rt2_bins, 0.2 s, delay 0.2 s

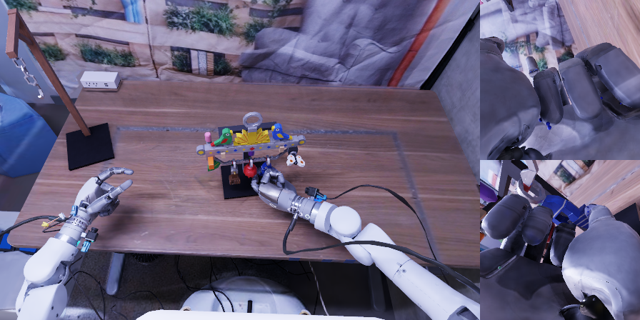R 555 -37 96, 98 18 -2, 18 -98 -5, 22, tips -47 -149 238, -46 -180 238, -19 -135 143, 4 -133 146, 21 -137 140. L 447 329 184, 29 -96 2, 89 27 -37, 35, tips -82 144 217, -82 188 217, -35 141 113, -14 141 110, 7 145 107. Camera 30 10 881, 58 4 -81, 6 -100 0

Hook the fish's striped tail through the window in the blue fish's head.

0 127 128 128 127 128 130 255 128 128 128 128 128 128 128 128 128 128 128 128 128 128 128 128 128 128 128 128 128 153 128 128 128 128 128 128 128 128 128 128 128 128 128 128 128
